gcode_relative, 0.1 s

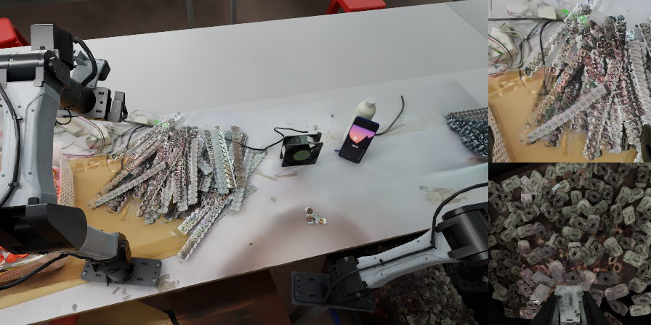R 82 -663 -59, 1 -17 -99, -100 -1 0, 16. L 280 321 323, 49 0 -87, 0 -100 0, 98. Camera -192 -39 842, 57 3 -82, 8 -100 3

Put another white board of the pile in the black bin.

T1 G91 G1 X0.2 Y-8.6 Z-11.9 A-0.4 B0.0 C0.0 S10.4
